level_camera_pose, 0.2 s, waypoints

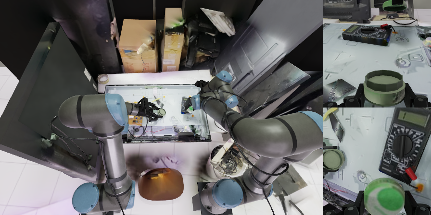R 201 961 596, -46 88 -7, 87 47 14, 54. L 18 1030 600, 87 47 14, 16 0 -99, 54. Camera 1106, 2 85 53, 100 -2 0
R550740399454588493587547514054 L505758400587547514516500401054

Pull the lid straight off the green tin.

R550740399454588492587547514014 L505758400587547514516500401070
